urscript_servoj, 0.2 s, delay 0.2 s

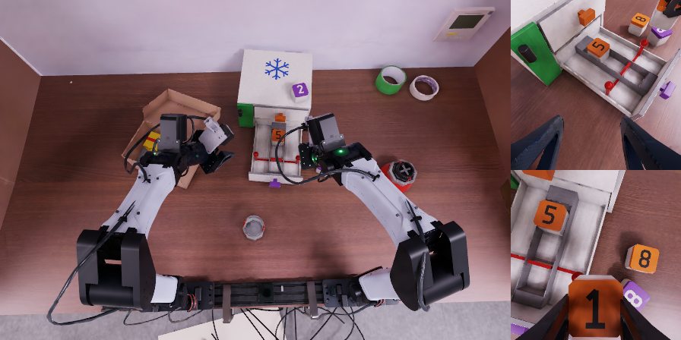R joints 19 92 65 -34 6 9, 376 -133 128, 49 7 -87, 15 -99 1, 40. L joints -6 92 60 -20 38 39, 383 108 150, 42 -66 -62, -85 -53 0, 48. Camera 29 34 894, 36 -1 -93, -2 -100 0
servoj([0.3248, 1.6055, 1.1321, -0.5878, 0.1024, 0.1616]) # right
rq_move(147) # right
servoj([-0.1116, 1.6118, 1.0393, -0.3447, 0.6601, 0.6804]) # left
rq_move(123) # left

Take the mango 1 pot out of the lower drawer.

servoj([0.0795, 1.4604, 0.9284, -0.5594, -0.1671, -0.3223]) # right
rq_move(200) # right
rq_move(125) # left
